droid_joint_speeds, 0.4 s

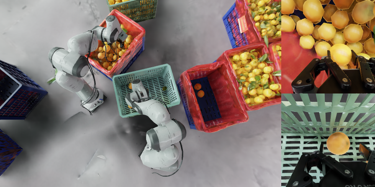R joints 29 25 29 -124 -10 113 12, 212 -30 51, -30 -43 -85, -83 56 1, 85. L joints -7 3 19 -131 -13 133 63, 521 465 179, 6 -15 -99, 66 75 -7, 50. Camera 127 -99 1350, 13 12 -98, 66 -75 0

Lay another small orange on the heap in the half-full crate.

[0.00, 0.03, -0.02, -0.07, -0.02, 0.10, 0.01, 0.02, 0.00, 0.06, -0.01, -0.03, -0.05, 0.08, 0.03, 0.88]
